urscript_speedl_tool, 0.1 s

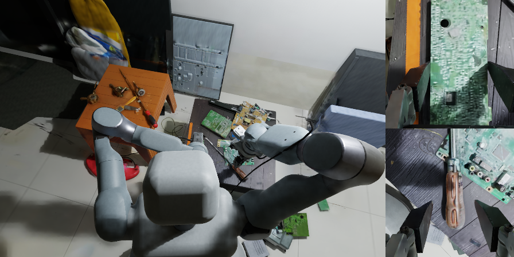R 232 1008 400, -3 100 4, 78 0 63, 47. L 37 1083 488, 5 90 43, 100 -1 -10, 61. Camera 1100, 1 86 51, 100 -1 0

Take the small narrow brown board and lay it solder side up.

speedl(in_tool([-0.003, -0.002, 0.007, 0.00, 0.00, 0.00]), a=5) # right
rq_move(139) # right
speedl(in_tool([0.000, 0.000, 0.000, 0.00, 0.00, 0.00]), a=5) # left
rq_move(192) # left
